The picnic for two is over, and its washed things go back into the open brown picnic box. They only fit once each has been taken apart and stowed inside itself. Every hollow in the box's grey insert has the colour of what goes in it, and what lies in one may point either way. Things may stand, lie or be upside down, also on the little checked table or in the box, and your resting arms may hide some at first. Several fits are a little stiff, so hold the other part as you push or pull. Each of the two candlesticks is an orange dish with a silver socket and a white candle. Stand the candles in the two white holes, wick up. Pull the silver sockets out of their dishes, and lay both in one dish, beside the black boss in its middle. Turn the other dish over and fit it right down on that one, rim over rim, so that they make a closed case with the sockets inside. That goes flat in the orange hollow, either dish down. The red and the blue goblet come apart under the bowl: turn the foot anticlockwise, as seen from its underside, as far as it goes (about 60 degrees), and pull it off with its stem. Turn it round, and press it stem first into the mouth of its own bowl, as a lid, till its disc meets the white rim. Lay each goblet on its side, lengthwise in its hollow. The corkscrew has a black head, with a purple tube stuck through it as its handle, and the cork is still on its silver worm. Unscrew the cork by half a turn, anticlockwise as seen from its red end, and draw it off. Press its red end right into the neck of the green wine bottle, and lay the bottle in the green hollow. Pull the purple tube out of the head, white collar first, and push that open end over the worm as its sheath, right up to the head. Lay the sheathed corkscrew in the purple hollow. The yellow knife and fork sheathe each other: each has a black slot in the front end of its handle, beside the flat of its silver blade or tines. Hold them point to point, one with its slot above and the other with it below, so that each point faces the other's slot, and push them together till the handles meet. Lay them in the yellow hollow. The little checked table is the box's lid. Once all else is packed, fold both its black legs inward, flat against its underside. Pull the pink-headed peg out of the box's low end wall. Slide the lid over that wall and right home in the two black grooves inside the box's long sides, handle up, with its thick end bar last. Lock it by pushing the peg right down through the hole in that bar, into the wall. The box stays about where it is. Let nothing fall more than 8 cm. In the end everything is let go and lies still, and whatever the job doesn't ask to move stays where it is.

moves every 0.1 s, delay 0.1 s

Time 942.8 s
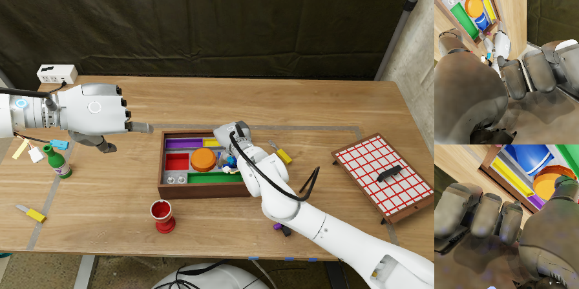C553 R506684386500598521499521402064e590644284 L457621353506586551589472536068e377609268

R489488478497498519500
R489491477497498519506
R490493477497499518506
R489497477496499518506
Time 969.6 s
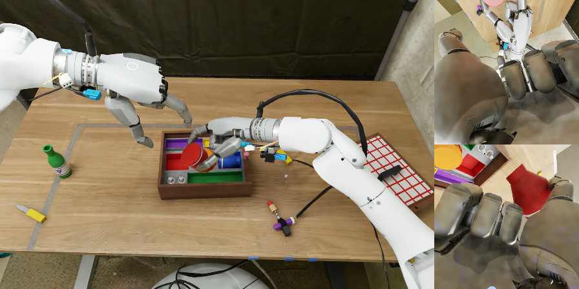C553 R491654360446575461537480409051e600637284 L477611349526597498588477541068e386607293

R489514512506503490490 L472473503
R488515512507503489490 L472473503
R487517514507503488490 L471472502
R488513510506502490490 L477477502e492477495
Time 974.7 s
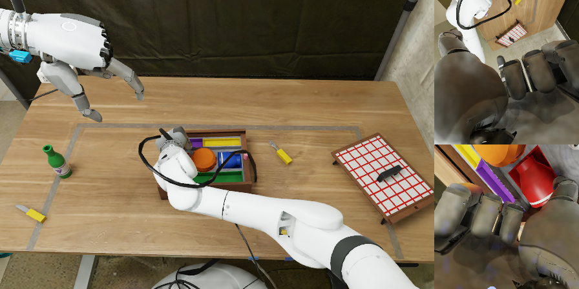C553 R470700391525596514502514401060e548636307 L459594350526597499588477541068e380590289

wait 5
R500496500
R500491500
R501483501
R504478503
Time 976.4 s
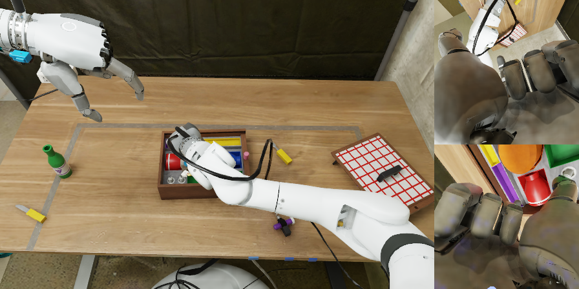C553 R481686382522595521530514406059e577630308 L459594350526597499588477541068e380590289

R527491485501484499495
R526493491501490498500
R527493493501490498500
R527493485501484499500
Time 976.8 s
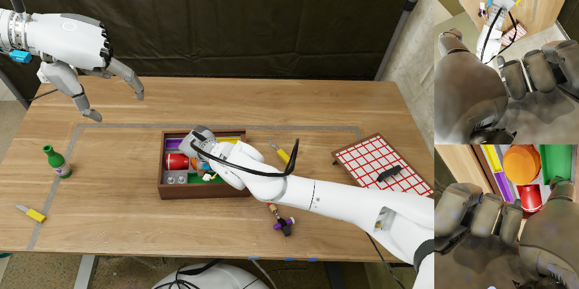C553 R489684377519595525547514413053e591625304 L459594350526597499588477541068e380590289

R526494492501491499500
R528495493502491498495
R527495484501484499495
R525497491501490499500
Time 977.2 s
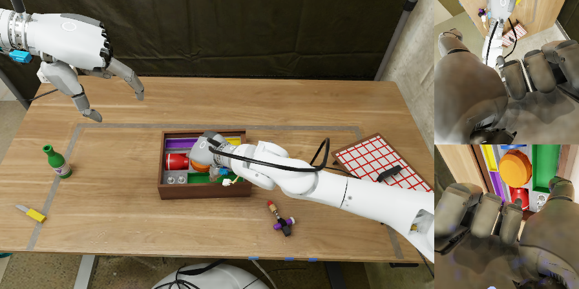C553 R497683370514595529563514424049e603619299 L459594350526597499588477541068e380590289

R528496495501491498500
R527496486501485499500
R524497493501491499500
R527499494502491498494
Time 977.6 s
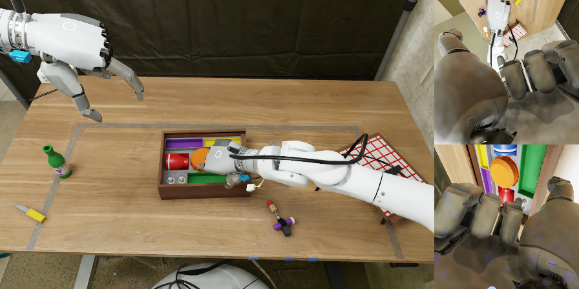C553 R506682365510594532576514436048e611611293 L459594350526597499588477541068e380590289

R528500485501484498494
R525501492501490498500
R527501496501492498500
R528502486501485499500
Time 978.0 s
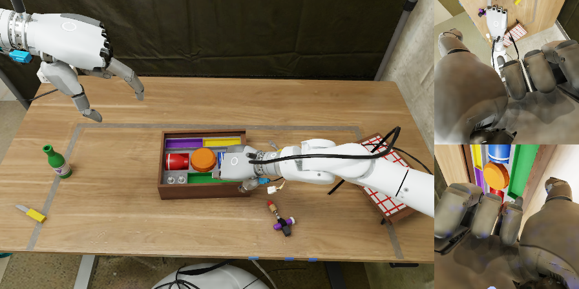C553 R514682360505594534586513451041e616606289 L459594350526597499588477541068e380590289

R524503492501490498500
R525503494501491498495
R527504485501485499495
R524504492501491498500
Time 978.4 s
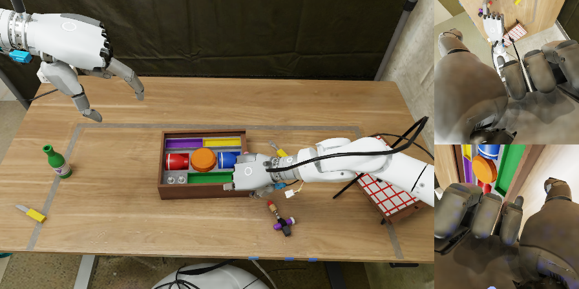C553 R522684354499593535594512469037e618603287 L459594350526597499588477541068e380590289

R524504493501491498500
R526505486501485499500
R523505492500490499500e502502495
R522505493501490499500e501503496
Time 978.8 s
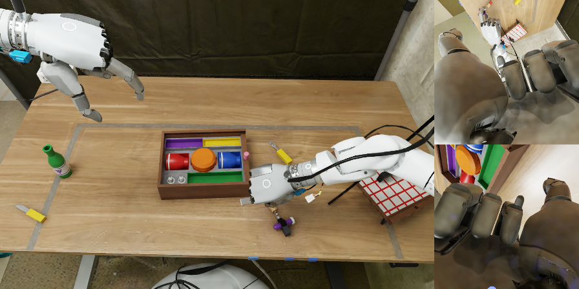C553 R532686348495593536598511486036e619602285 L459594350526597499588477541068e380590289

R525509486501485499500
R520509487500490499500
R521509489500491499500
R525511484501486499500
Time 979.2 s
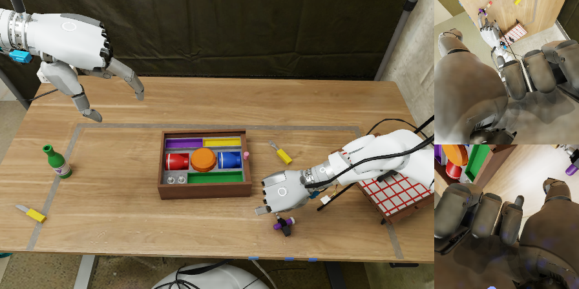C553 R539689344490593536599510503036e620602284 L459594350526597499588477541068e380590289

R522511487500489498500
R518510490500491499500
R516509491501491499500
R516510490500491499500
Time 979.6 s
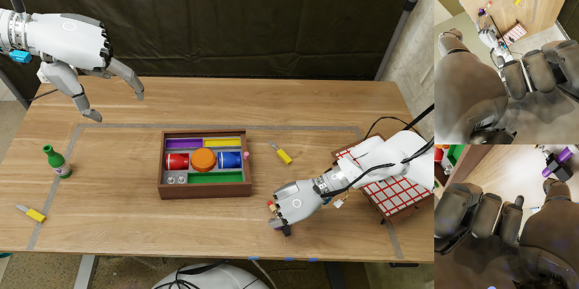C553 R547693339485593534598508519036e620602283 L459594350526597499588477541068e380590289

R513507492500493499500
R510506495500495499500
R507505497501496500500
R507505498501497500500
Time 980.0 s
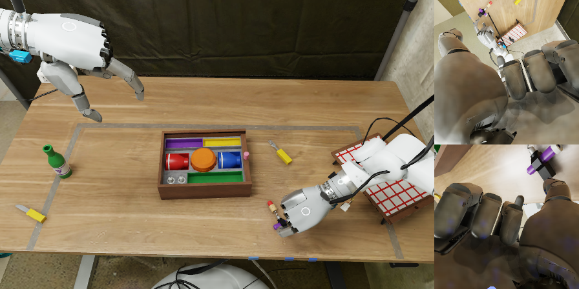C553 R552696335483593532596507529036e620603283 L459594350526597499588477541068e380590289

R506505497500497500500
R507506496500497500500
R506505497
R505503499500498499500
